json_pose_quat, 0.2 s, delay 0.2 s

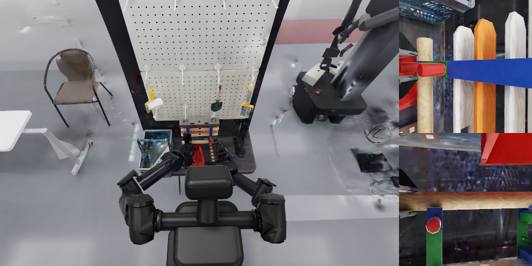R 602 -85 128, 95 30 -1, 1 0 100, 24. L 554 101 167, 77 3 -63, 3 -100 -1, 25. Camera -156 18 1342, 57 1 -82, 0 -100 -1
{"right": {"position": [0.602, -0.085, 0.128], "rotation": [0.416, 0.419, 0.572, 0.569], "gripper": 0.024}, "left": {"position": [0.554, 0.101, 0.167], "rotation": [0.009, -0.904, -0.013, -0.428], "gripper": 0.025}}

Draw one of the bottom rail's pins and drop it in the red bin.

{"right": {"gripper": 0.000}, "left": {"position": [0.557, 0.100, 0.167], "rotation": [0.007, -0.904, -0.015, -0.428], "gripper": 0.000}}
